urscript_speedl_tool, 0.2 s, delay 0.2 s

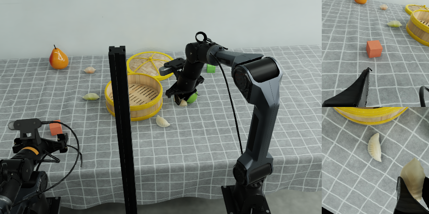R 67 748 938, -15 97 19, 80 1 59, 22. L -338 750 757, 8 44 90, 99 -14 -2, 100. Camera 862, 0 64 77, 100 0 0

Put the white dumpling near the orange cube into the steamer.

speedl(in_tool([0.103, -0.047, 0.033, 0.00, 0.07, 0.01]), a=5) # right
rq_move(255) # right
speedl(in_tool([0.000, 0.000, 0.000, 0.00, 0.00, 0.00]), a=5) # left
rq_move(0) # left
